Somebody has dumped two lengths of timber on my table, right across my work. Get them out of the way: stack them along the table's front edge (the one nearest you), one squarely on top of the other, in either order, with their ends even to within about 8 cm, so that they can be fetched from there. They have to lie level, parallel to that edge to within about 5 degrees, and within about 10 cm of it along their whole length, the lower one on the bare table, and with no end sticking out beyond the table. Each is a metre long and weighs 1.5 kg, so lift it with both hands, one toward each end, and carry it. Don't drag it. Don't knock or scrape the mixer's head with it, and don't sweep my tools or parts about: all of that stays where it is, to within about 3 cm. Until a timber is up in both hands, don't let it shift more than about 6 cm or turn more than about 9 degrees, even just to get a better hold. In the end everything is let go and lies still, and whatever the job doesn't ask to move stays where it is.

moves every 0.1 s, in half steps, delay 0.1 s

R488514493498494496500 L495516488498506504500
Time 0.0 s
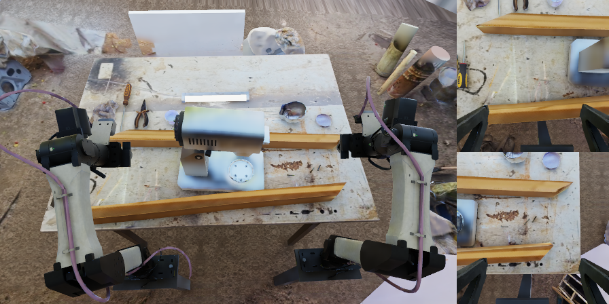C561 R594669348498589546600501502090 L415668342499589546600501502090

R477530487494486492500 L490530473496512506500
R461550476493476488495 L487550457491524511495
R454554471493468484495 L483552447493532516495
R465540478497472484500 L489538457497532514500
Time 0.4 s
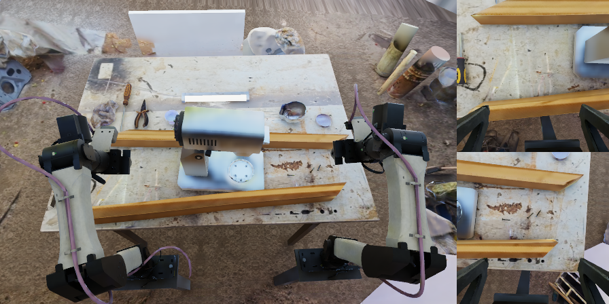C561 R590675345497591541600499509086 L413675338498591541600503497087

R467542482497468482500 L490542461495536514500
R467550484497464480500 L488548463495542516500
R473542486497470484500 L492540469495536512500
R475542486495466484493 L494542470493540512492
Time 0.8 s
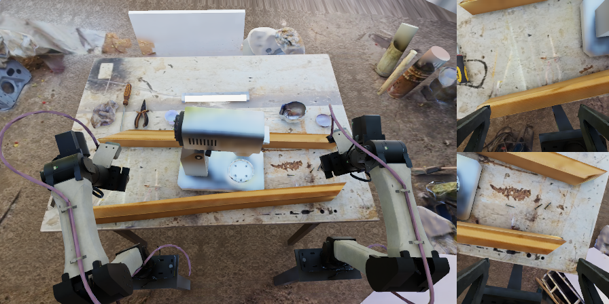C561 R583684341497593535596492527085 L410684331498593536598509483086

R477542489497462482493 L494542472495544514492
R471556484493454482492 L494556468491548513492
R473560482491450479500 L494558466489552515500
R479554489491450481494 L496552474489554515494
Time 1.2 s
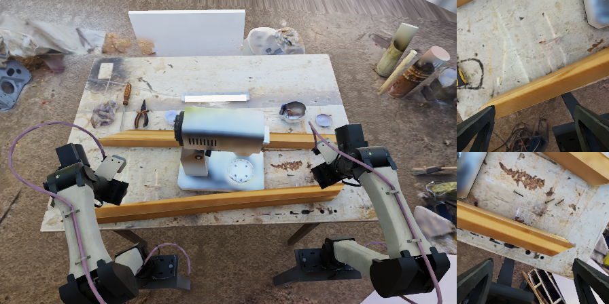C561 R579693338498595530588487545076 L409693325499595531593512464076

R481550491491448481500 L495550478489554515500
R484548493489446483495 L495546480489554515494
R486550493487446483500 L493546482487554513500
R488550493487444485494 L493544484487554513494
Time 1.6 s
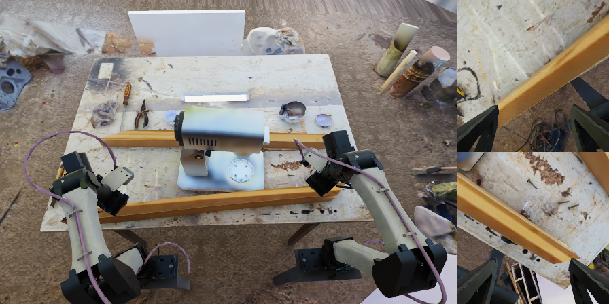C561 R576701336499597524573484566069 L408702322500597524580514442069

R488548493485444485500 L495544486485554511500
R490542493485442487500 L497542486483552509500
R492538496485442489500 L497538488483552509500
R494528494488456493500 L499526490488538505500
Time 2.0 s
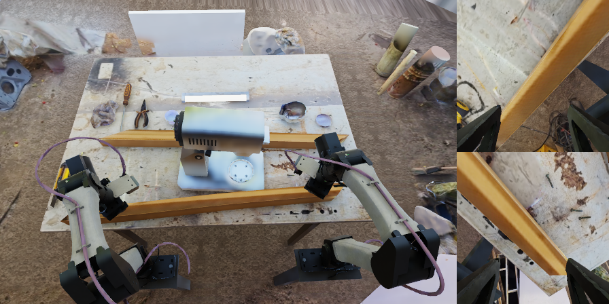C561 R575708335500599517553486584064 L407708320500598518562514423065

R496524492488458493500 L503524490486538505500
R497522490488458493500 L503520490486536503500
R497522488486462495500 L505522488486534501500
R497524488484458495500 L507522486484538501500
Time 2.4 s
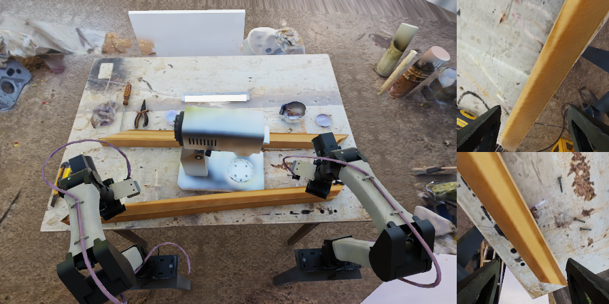C561 R575712336501599513535487593064 L406712321499599514548512413065

R497524486482454495500 L509522487482542501500
R497520486484460497500 L509518487484536499500
R497516486484456499500 L507516486484538499500
R497512488482452499500 L507512486482542499500
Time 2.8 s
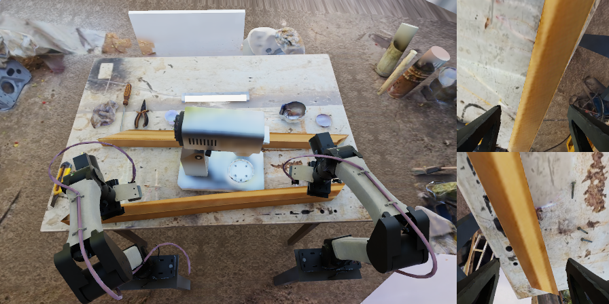C561 R575715336502600508517491598064 L406715320499600508533508406065

R495510488480454501500 L509510487482542499500
R493504488482458501500 L509506487484540497500
R493496488488470503500 L507498488488528497500
R495492486490480503500 L507494488490518497500
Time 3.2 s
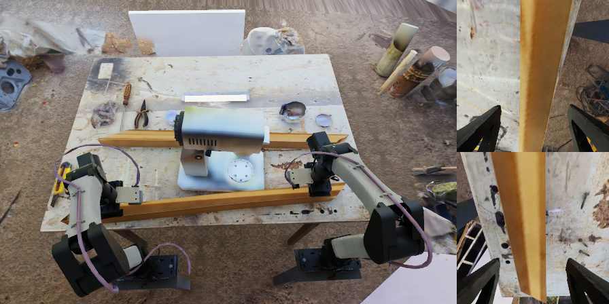C561 R574717336503600503497497600064 L406717320499600502515502401065

R495494484490488503500 L507492488492510498500
R495494486490494503500 L509492489492506496500
R495494486492496504500 L509492489492504496500
R495494486492498504500 L509492489494504496500
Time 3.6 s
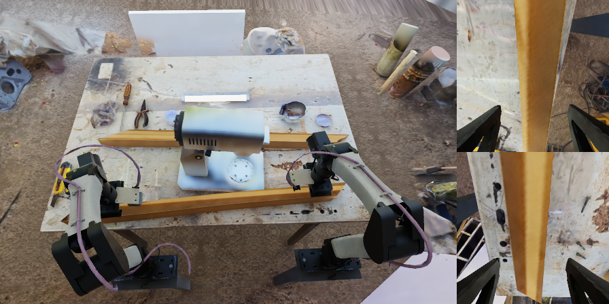C561 R574717336503600502491498600064 L406717320499600501511502401065

R497496488492498504500 L509494489494504496500
R497498490494498502500 L507498490494502496500
R498500494 L504498494
hold
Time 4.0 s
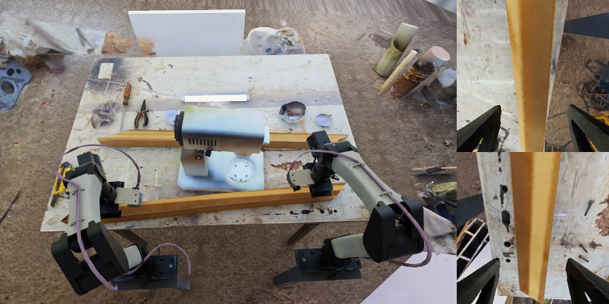C561 R574716334502600499490501599064 L407716319500600499509499400065

hold
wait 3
R500512504 L502512506
R502524506 L501524510
R502544506 L501544510
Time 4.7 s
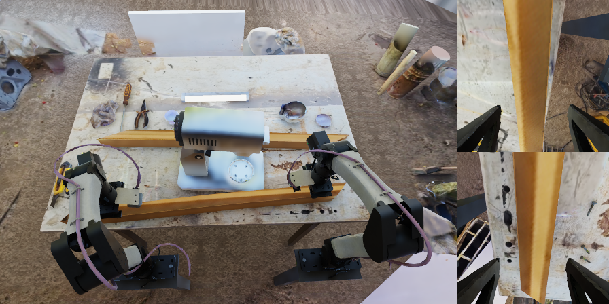C561 R574716334502600498490502599064 L407716318501600498509498400065

R502558502 L502558506
R502558500 L502556504
R502548506 L498548508
R499540510 L497540510506500502500
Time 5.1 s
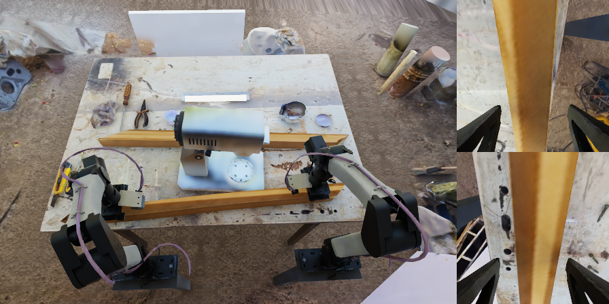C561 R574724334502600496489504599064 L407723318502600496508496400065

R500536508 L498538508506500502500
R502532504 L500534504
R502528502 L500528504
R502526502 L500526504
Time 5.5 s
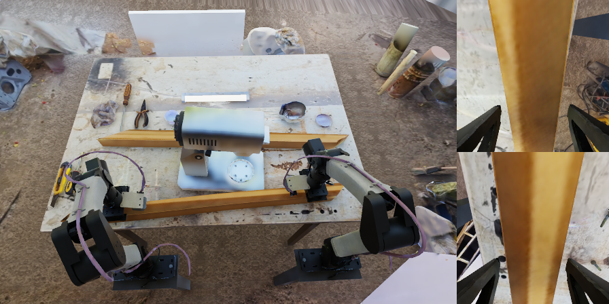C561 R574728335502600498489502599064 L407728319501600498508498400065

R502526500 L500526502
R502528498 L502528500
R502524498 L502524498
R502518498500502500488 L502518498500498500487
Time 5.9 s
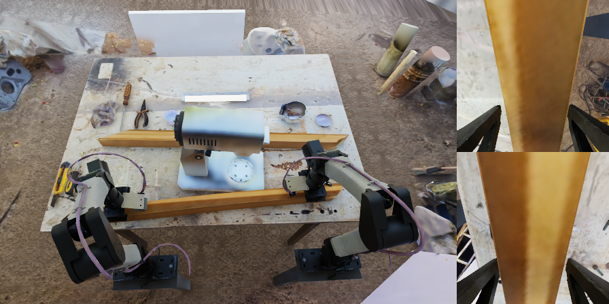C561 R574731335502600498489502599064 L407730320501600498508498400065

R502512498500502500488 L502514500502498500487
R502510496500502500493 L502512498500498500493
R502510494 L502512496
R504510494 L504510496
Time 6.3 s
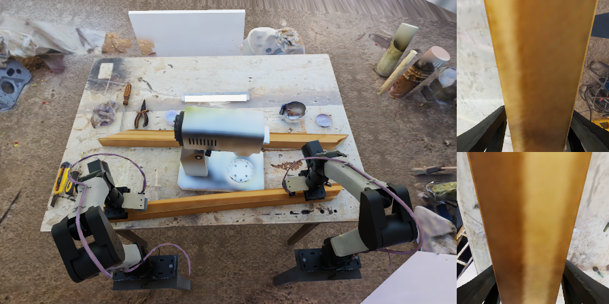C561 R574731335502600499489501599052 L407731320500600499508499400053

R502508496 L504508496
R502504498500502500460 L502506498500498500460
R500502500500500500460 L500502500500498500460
R500500500502500500460 L500502498500498500460
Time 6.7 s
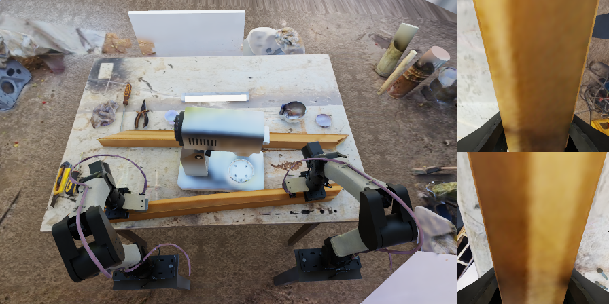C561 R574732335502600498490502599046 L407732320501600498508498400044

R500500500500500500460 L500502498500498500460
R500502500500500500460 L500502498500498500460
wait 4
R500488500 L500488500
R500474502 L502474502
R504450498 L504450502
R506426494 L506426502
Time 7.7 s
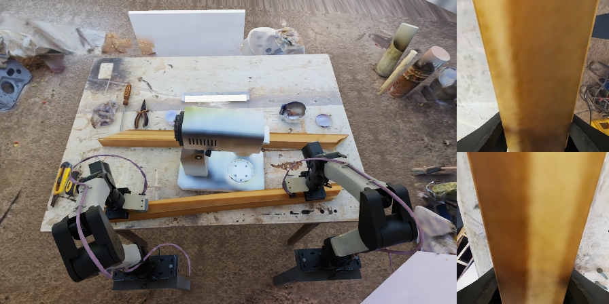C561 R574732334502600498490502599046 L407732319501600498508498400045

R528418476502506500490 L526418508502504500490
R542418465506508500490 L539416518506508502490
R542432466508508500490 L539430518508508502490
R534472466504506500490 L531464510504506502490
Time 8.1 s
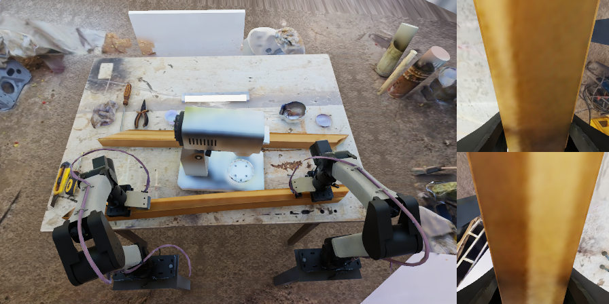C561 R579725331502600497493503600046 L412726320501600497506497400045

R522504471 L520488503502504502490
R517516477504504502490 L516502503502504502490
R515508489506502500490 L513502509
R510502503510502499490 L509500519508502500490
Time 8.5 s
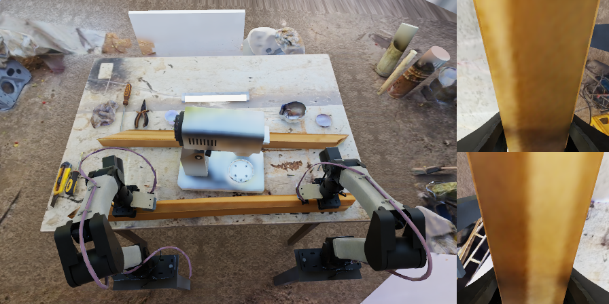C561 R583728324501600494496506600046 L416728319501600494503494400044

R505498514512500499490 L505500524510502501490
R503500516510500499490 L503500522510500501490
R503498514510500499490 L503500518508500500490
R503498514508500498490 L501498518508500500490
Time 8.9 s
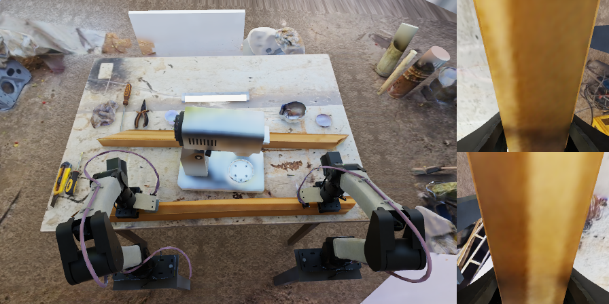C561 R584731323501600495497505600046 L417731319501600495502495400044

R501494514508500498490 L501494518506500500490
R501496514508500498490 L501496516506500500490
R501502514508500498490 L501502516506500500490
R501502514506500498490 L501504516506500500490
R501502512506500498490 L501504516506500500490
R501502512506500498490 L501502514
R501502512506500498490 L501502514
R501502512506500498490 L501502514
R501502512506500498490 L501502514
R501502512506500498490 L501502514
R501502512506500498490 L501502514
R501502512506500498490 L501502514
R501502512506500498490 L501502514
R501502512506500498490 L501502514
R501502512506500498490 L501502514
R501502512506500498490 L501502514
R501502512506500498490 L501502514
R501502512506500498531 L501502514506500500532
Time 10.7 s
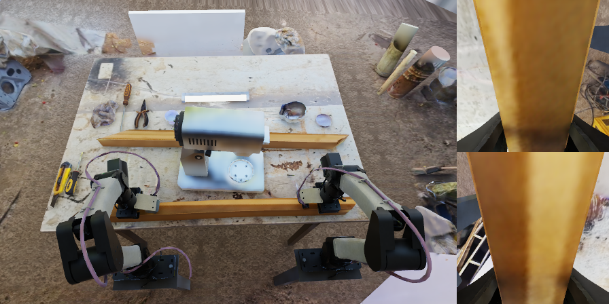C561 R584732323501600495497505600046 L417732319500600496502496400044

R501502512506500498531 L501502514504500500532
R501502512506500498527 L501502514504500500529
R502496506 L500496508
R502496500 L498494504
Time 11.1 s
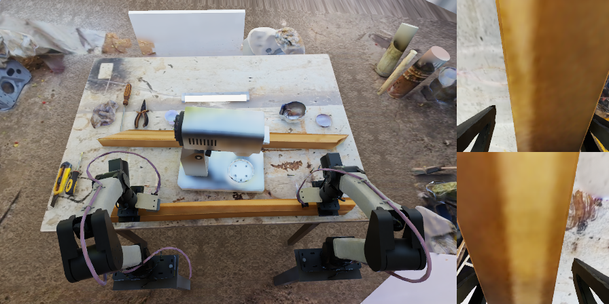C561 R584733325501600499497501600075 L417733321500600498503498400075

R502496498 L498494502
R502496496 L498494502
R502480492 L498476496
R501462486 L499460490
R501434490 L501432490
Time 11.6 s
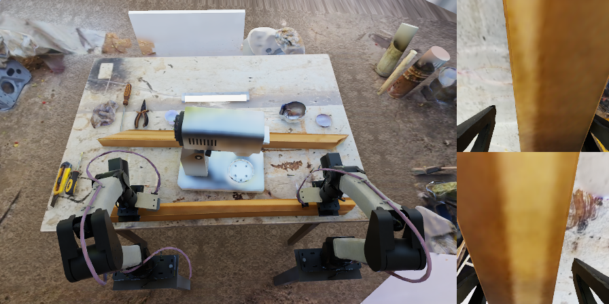C561 R584733324501600498498502600075 L417732321500600498503498400075

R500410498 L500414492
R499402524 L503406520500504500500
R497404544 L507408543
R496434558492500500500 L508436563498504498500
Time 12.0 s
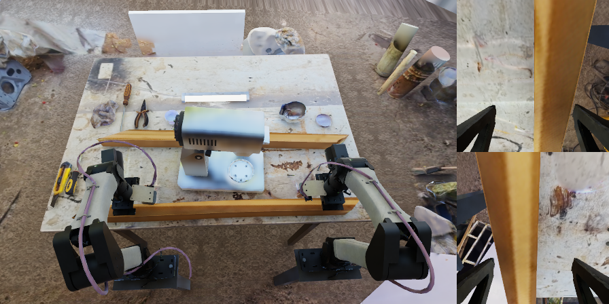C561 R584719328501600502498498600075 L416719326499600503502503400075

R494466560490502499500 L512468567496502496500
R493486556490502499500 L510492563494500496500
R492492562494500500500 L508498569
R492492572 L507498579500498500500
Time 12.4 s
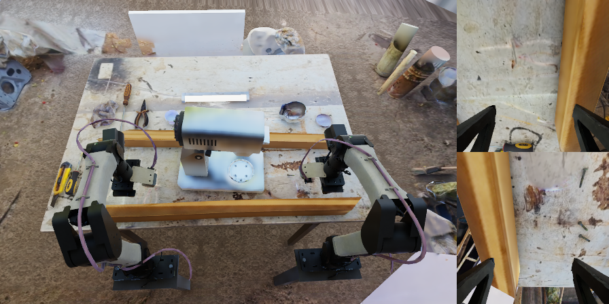C561 R584713340502600499499501600075 L417712339500600503499503400075

R491494576500500500500 L507500583502498500500
R491498578 L507502583504498500500
R489500577 L505504586506498500500
R489502575500500500500 L503506588506500500500
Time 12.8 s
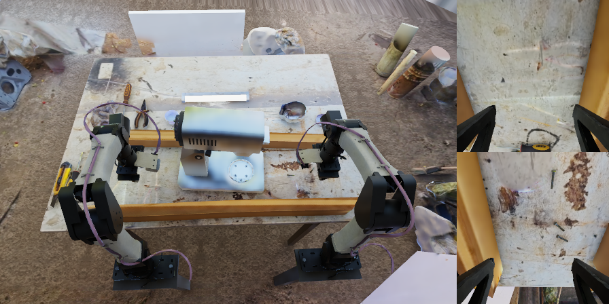C561 R583713353502600499500501600075 L418712352500600504499504400075

R489504575 L504508592506500500500
R490506573498502500500 L504510594506500500500
R489506575 L504510592506500500500
R490508573 L505512588
